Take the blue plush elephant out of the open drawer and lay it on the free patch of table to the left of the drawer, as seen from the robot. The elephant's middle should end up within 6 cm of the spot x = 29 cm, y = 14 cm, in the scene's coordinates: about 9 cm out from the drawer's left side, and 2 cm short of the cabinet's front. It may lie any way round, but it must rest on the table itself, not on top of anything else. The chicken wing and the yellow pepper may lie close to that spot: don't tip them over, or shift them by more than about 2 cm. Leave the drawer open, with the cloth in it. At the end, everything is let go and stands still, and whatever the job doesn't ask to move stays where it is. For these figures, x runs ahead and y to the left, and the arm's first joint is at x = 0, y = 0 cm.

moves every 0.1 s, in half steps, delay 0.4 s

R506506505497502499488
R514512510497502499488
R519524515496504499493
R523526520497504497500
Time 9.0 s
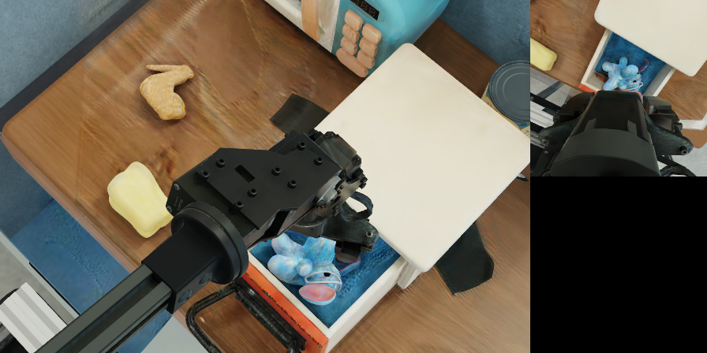C568 R512655298498600505404496528051

R520532517495504497500
R517534514495502497500
R510534512
R504530507
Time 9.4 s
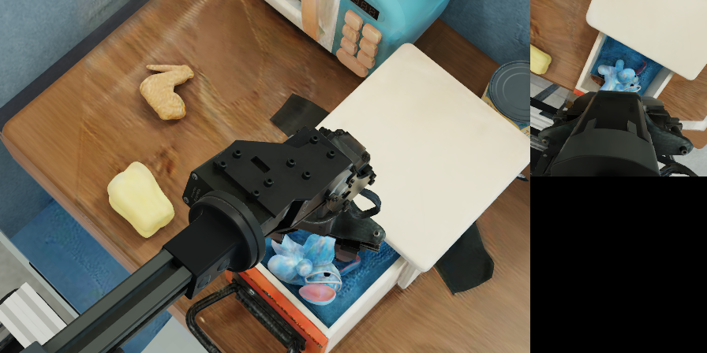C568 R514660300497600500405497531039

R501526504
R500516500
R501512502
R501514502
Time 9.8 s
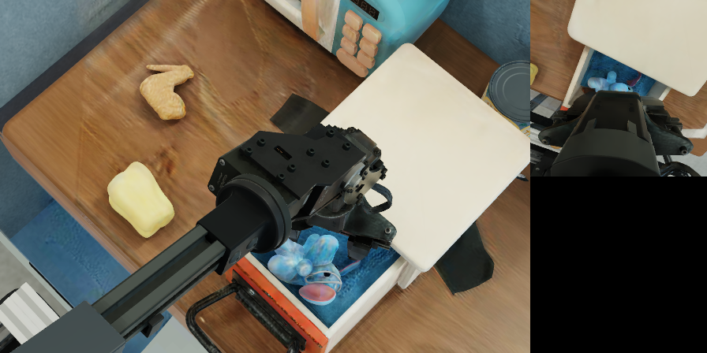C568 R517666302498600499405499532039

R501516502
R501516502
R501516502
R500514500
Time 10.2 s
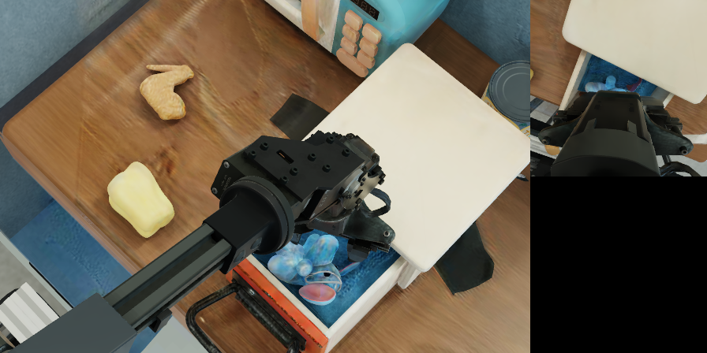C568 R516669302498600499405499532039

R501508502
R501504502
hold
hold
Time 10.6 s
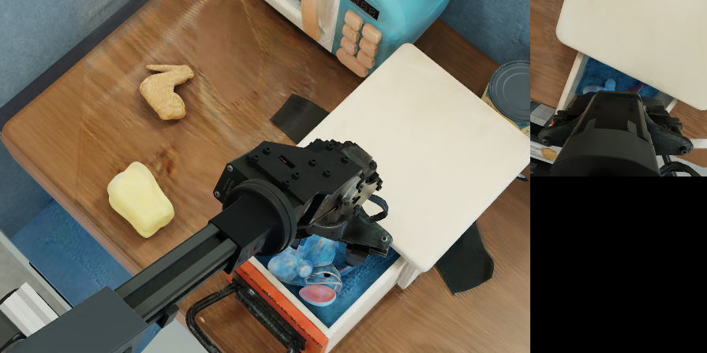C568 R516671302498600499405498532039

R501500502501500497461
R501500502501500497461
R501502502499500498476
R501500502500500500482
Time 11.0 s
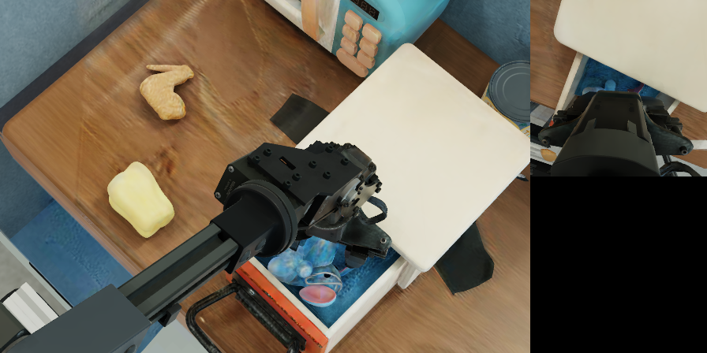C568 R516672302498600499405498532039

R500500500502500499483
R500500500500500500484
R500500500500500500484
R503486503
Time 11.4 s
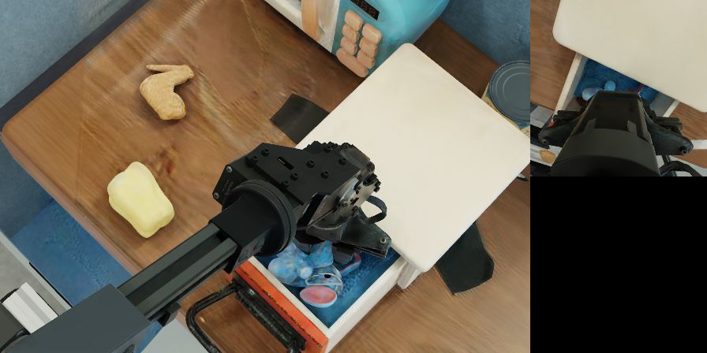C568 R516672302499600499405499532017

R506472505
R504450505
R506434505
R500420515
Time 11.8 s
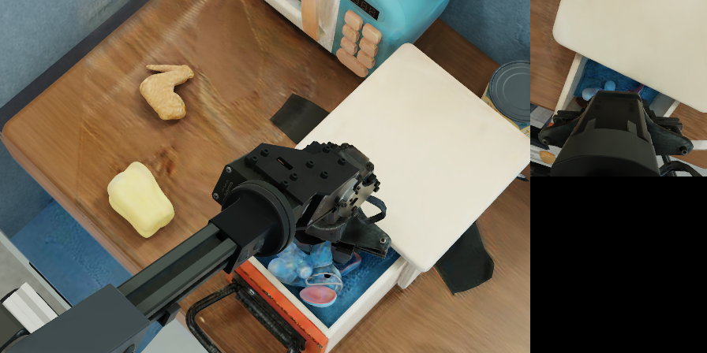C568 R516672302499600499405499532017

R495416523
R478436543
R467460554
R460472559
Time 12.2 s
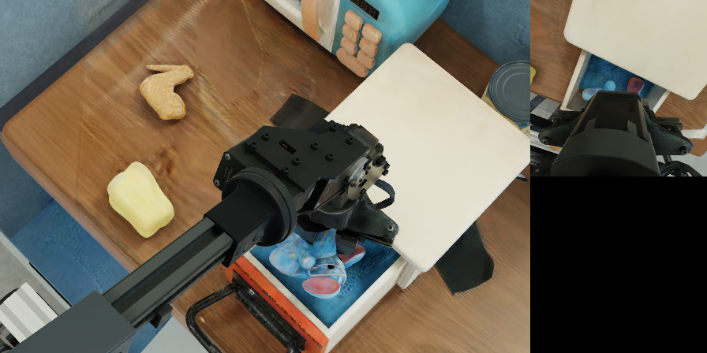C568 R516660303498600497405499532017

R460482561
R458494561
R457500562
R472498538
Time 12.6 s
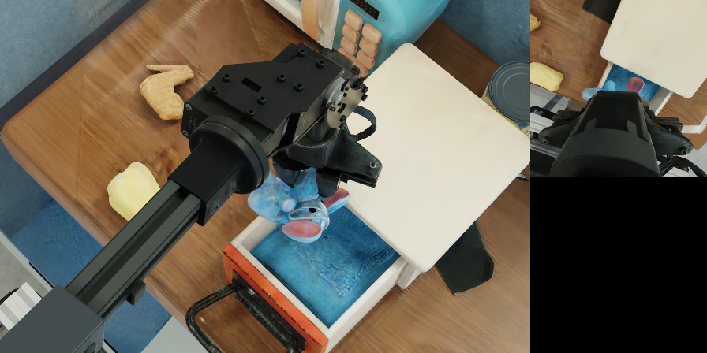C568 R510651314499600500405499532017

R473512536
R470524545
R464532553
R473548540
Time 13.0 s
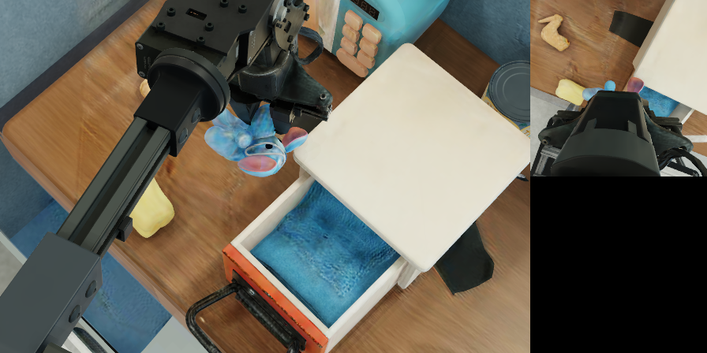C568 R503651323499600500405499531017

R488562521
R495572510
R497548503
R496540501
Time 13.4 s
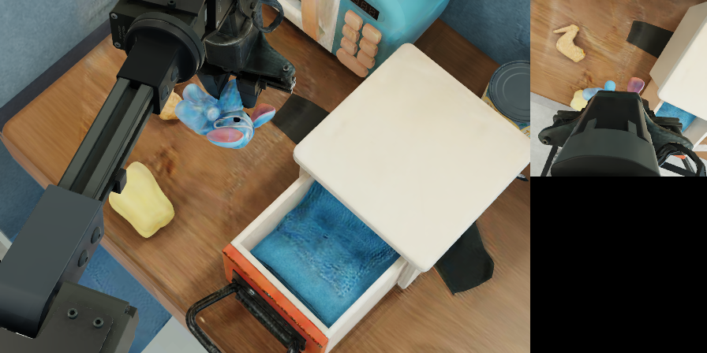C568 R497657332499600500405499531017

R500544500
R499548496
R499538496
R499530498
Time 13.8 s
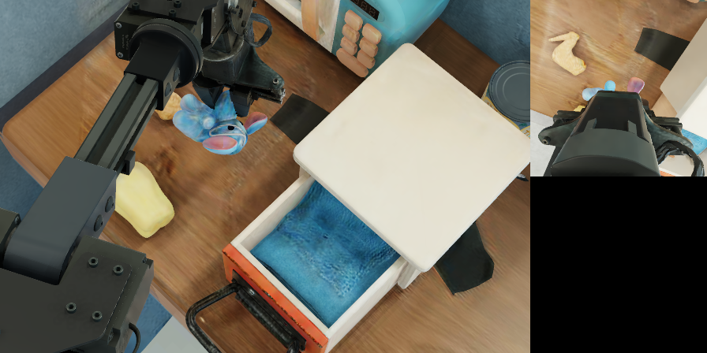C568 R497668333499600500405499532017

R499524498
R501520497
R502518499
R502518499
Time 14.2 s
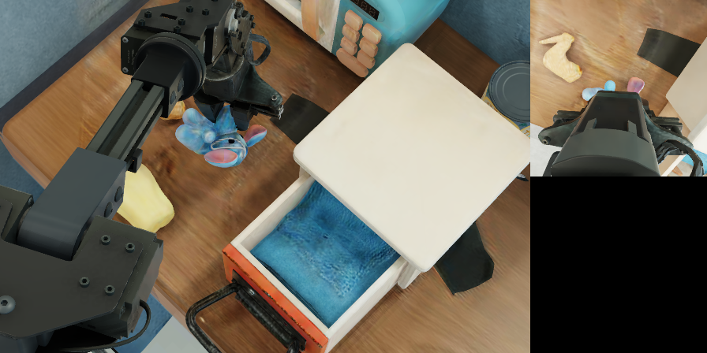C568 R496676333499600500405499531017

R499516498
R499516498
R502512499
R502506499
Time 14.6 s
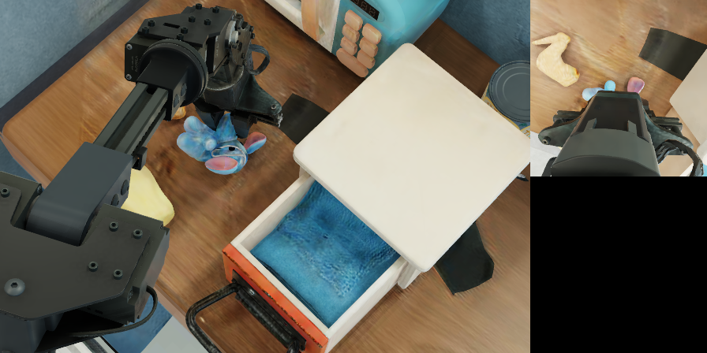C568 R496679333499600500405499531016

hold
hold
hold
R502502499500502500517
